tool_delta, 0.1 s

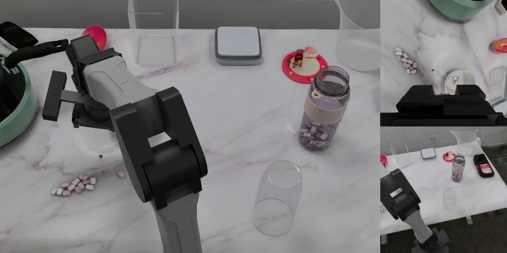R -140 857 668, -15 95 28, 12 -27 96, 12. Camera 941, 0 79 62, 100 0 0

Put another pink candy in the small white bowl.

R492537492484512555488
